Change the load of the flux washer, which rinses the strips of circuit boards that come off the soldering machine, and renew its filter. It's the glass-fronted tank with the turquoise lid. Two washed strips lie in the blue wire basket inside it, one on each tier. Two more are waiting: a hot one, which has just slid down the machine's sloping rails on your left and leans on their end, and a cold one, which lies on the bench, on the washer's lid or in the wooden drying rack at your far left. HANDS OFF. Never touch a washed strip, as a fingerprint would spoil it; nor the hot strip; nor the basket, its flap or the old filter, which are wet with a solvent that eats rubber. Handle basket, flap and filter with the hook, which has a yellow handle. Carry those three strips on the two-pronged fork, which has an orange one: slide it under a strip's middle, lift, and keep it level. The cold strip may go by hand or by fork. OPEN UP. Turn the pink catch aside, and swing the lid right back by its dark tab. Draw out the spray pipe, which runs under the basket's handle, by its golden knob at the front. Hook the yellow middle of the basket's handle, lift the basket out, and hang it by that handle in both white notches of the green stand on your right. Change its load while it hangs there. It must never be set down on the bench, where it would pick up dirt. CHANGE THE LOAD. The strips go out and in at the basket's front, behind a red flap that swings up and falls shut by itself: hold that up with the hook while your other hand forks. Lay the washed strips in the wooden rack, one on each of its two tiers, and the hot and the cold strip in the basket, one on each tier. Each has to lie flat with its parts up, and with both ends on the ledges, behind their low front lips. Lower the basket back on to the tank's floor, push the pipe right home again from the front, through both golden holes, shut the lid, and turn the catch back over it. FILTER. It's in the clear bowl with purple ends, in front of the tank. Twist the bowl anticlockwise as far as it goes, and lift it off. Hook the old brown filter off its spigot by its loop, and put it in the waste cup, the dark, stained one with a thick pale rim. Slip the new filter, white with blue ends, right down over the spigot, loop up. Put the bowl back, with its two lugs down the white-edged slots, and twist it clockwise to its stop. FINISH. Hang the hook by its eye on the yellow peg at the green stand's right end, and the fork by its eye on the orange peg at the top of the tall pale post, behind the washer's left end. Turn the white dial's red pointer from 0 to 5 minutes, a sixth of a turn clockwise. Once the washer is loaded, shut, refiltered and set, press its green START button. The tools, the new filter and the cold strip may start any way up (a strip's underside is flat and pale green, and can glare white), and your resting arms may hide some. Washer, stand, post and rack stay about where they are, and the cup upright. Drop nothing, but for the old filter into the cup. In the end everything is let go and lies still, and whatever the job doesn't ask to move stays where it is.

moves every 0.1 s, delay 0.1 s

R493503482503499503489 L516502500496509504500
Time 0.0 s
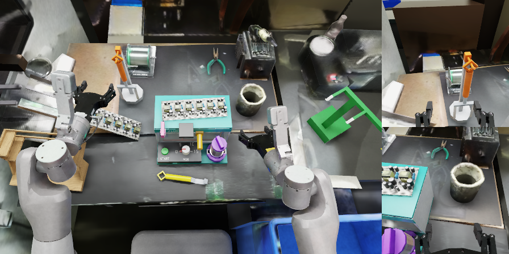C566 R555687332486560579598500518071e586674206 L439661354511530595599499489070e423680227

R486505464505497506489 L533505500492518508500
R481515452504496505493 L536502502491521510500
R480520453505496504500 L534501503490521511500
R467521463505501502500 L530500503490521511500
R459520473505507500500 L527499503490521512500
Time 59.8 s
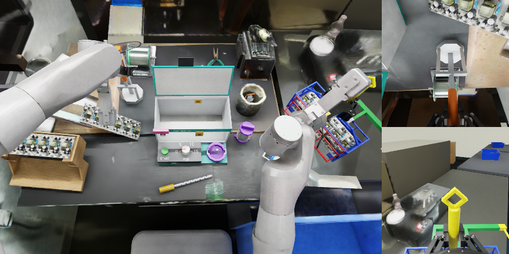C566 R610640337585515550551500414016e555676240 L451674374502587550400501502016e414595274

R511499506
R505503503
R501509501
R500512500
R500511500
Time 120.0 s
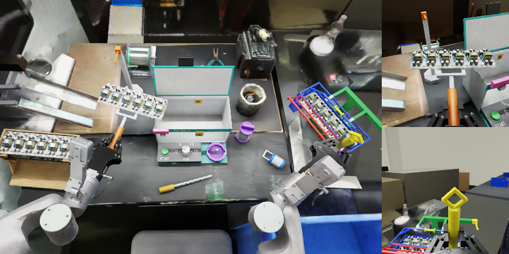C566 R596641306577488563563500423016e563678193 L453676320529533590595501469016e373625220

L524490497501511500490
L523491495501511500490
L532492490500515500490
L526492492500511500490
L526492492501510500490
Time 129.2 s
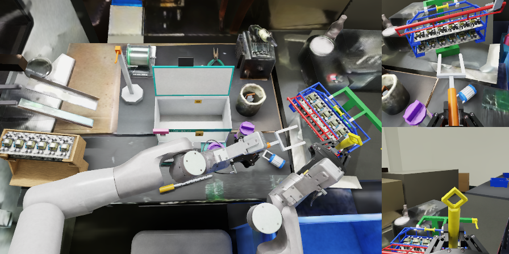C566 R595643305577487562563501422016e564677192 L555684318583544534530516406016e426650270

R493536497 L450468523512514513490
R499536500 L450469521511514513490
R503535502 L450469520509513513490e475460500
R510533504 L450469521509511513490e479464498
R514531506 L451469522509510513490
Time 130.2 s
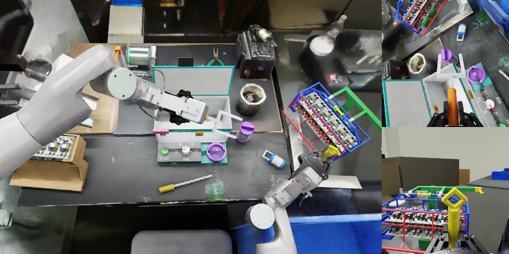C566 R602671309577488563563500423016e568676190 L506658333565575513466543416016e405611271

R515507507 L453473530514516512490
R508508504 L452476528514516513490
R502510501 L452478525514515513490
R494508497 L449481522514515513490
R488503494 L447484520514515514490
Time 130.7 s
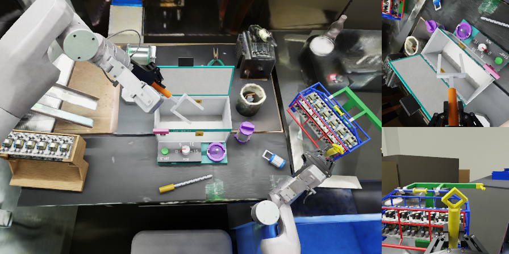C566 R606675311577488563563500422016e569677192 L481648345549586514433548443016e405601270

R485502492 L446491518514514515490e494478491
R485501492 L447496516514514516490e492478489
R488485506498502503490 L451507515513514519490
R491467521497504505490 L459515515512514519490
R495454529499505507490 L476530515510515519490
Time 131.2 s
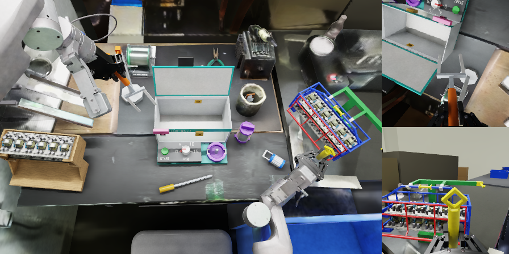C566 R600673311578491562562497421016e565677194 L456647353526593525409532475016e403595268

R497453530498505507490 L487540515509515519490e509503507
R499453530498506508490 L501550514506515519490e518507513
R499452530498507509490 L505552515505514520490
R502452530498507510490 L507533508502508511490
R504452530497506510490e480488574 L505514500499503503490
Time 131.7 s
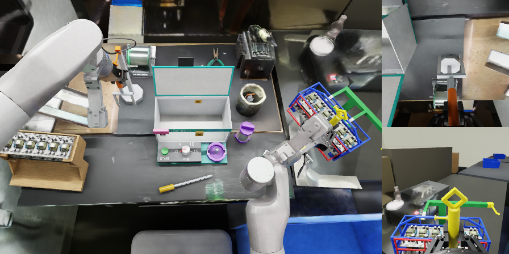C566 R599650326585509552552497415016e553680219 L452669361500594534400499502016e409598272

R503468519499503507490e491490547
R501482508502501502490
R501498501
hold
hold
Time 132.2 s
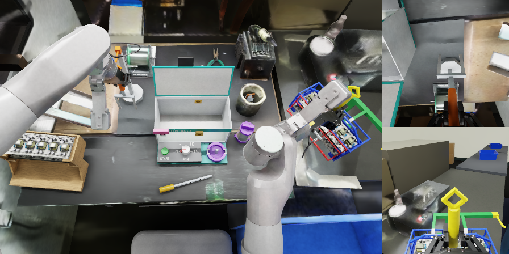C566 R600643331586514549550499413016e549678234 L452669361500594534400499502016e411599273

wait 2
R507502503 L499499507
R514503507 L499499514
R518504510 L500501516
R518504510501500499490 L501503515
R513507507 L501505513
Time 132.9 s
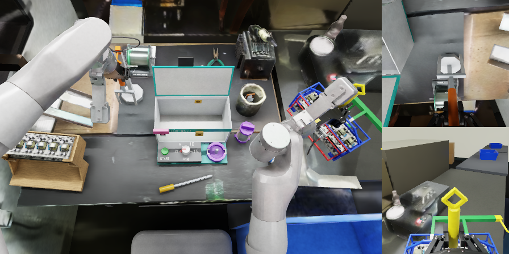C566 R605644334586514549550500413016e552678236 L451669366500594534400499503016e414600275

R508510504 L501507511
R509508506 L501507506
R512504507 L501506501
R514500507 L501503500
R514499508 Le503494500
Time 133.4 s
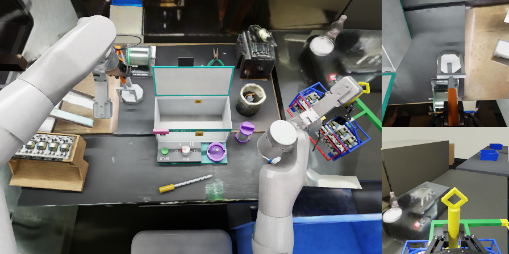C566 R610647337586513549550500413016e555678237 L451672370500594534400499503016e418602277

R508495505e510498506 L500501500500499500519e503493500
R503491502e507498505 L499499500500499501519
R499488501 L500499500500500500516
R498490500
R498492500
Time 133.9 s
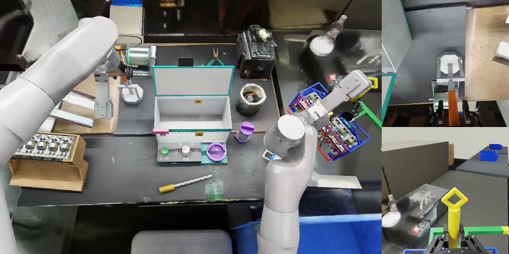C566 R613644339586513549549499413016e558677239 L452672370500594533400500502033e419600277

R499490500
R499489501
R499489500
R499491500
R500494500 Le502494500
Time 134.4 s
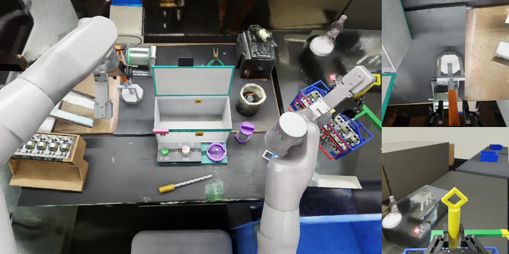C566 R613641339586514549550499413016e558676241 L451672370500594533400500502033e419600277

R500496500 Le502494500
R500497500
R500497500
R500497500
R500498500
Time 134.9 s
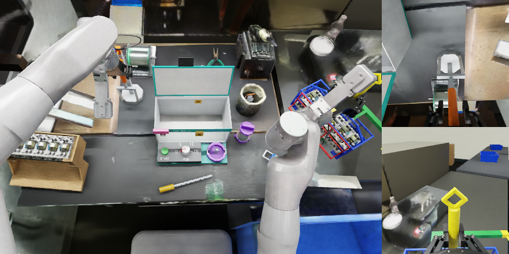C566 R613640339586513549550499413016e558676241 L451672370500594534400500502033e419599277

hold
hold
hold
hold
R494500497
R488500494
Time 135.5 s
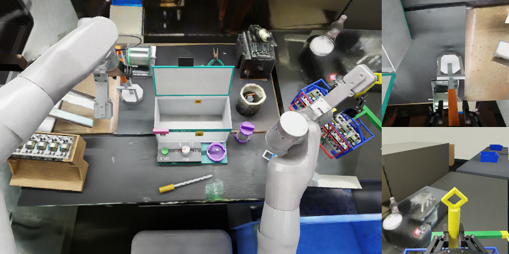C566 R613640338586513549550500413016e557676241 L451672370500594533400500502033e419599277

R484502492
R483504492
R480505490
R477505489
R475504488
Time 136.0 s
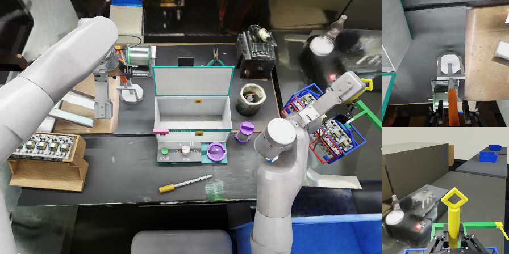C566 R605640334586513549549500413016e554677238 L451672370500594533400500502033e419599277

R474504487
R472497494500492501490
R471489501500486501490
R472484503500484500490
R471484505500484500490
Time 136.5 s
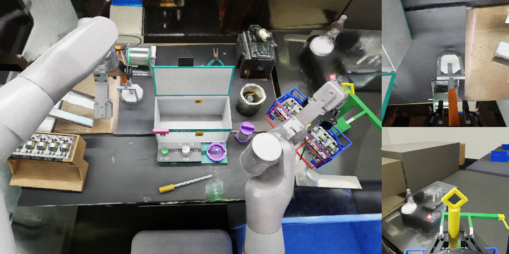C566 R592638331579514560560500420016e551679232 L451672370500594533400500502033e419599277

R469484506500484500490
R467484507500484500490
R480491504500490500490
R479492504501491500490
R471490507500488500490
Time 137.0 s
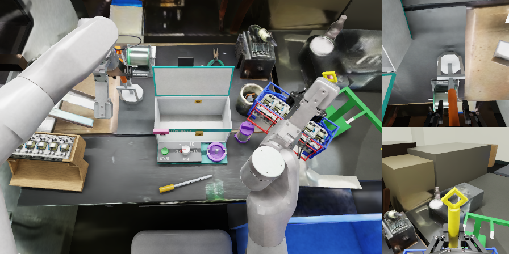C566 R579631334562514577578500437016e552679232 L451672370500594533400500502033e419599277

R475492507500490500490
R475491507500490500490e508498507
R468492509500488500490e509498509
R473490507501490499490
R471493507500491499490
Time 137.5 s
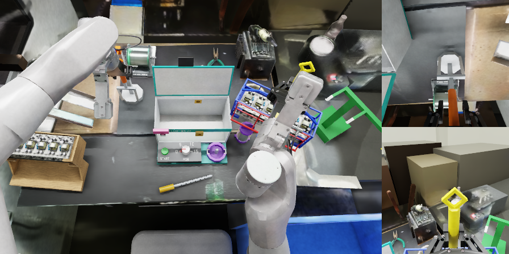C566 R565627337546514588588500453016e554678234 L451672370500594533400500502033e419599277

R466495508500490500490
R467497509500490501490
R469497508500490500490e506497509
R466496507500490500490e507497511
R471495506500492499490
